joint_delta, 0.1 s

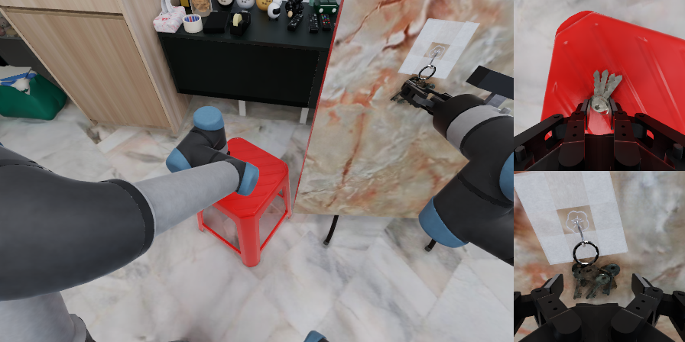R joints -212 -95 123 -186 -58 3, 597 -313 420, 95 3 -31, -5 -97 -24, 85. L joints -201 -63 107 -134 -90 -96, 584 172 24, 0 0 -100, 97 -25 0, 23. Camera 145 2 750, 55 5 -83, 10 -100 0

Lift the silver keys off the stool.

R472448527532526487499 L500493495512500500477
